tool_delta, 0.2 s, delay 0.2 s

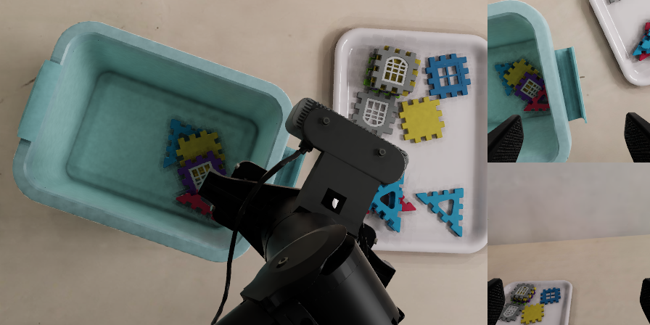R 381 504 -90, -7 12 99, 99 12 6, 100. L 76 554 -13, 3 98 20, 88 7 -47, 75. Camera 729, 7 100 5, 100 -7 0

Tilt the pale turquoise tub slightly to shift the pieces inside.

R500500500500500500500 L457488518504497490501
